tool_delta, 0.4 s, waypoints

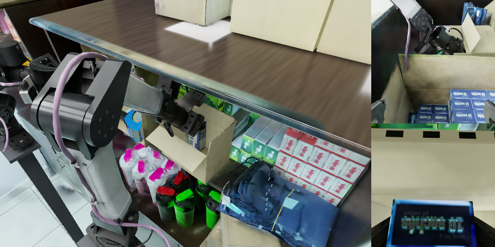R 22 498 589, 50 70 50, 73 -3 -68, 63. L -367 362 621, 94 0 -35, 0 100 0, 89. Camera 611, -1 65 76, 100 1 0

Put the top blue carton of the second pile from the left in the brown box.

R497501503500499500496 L500499500500500500501
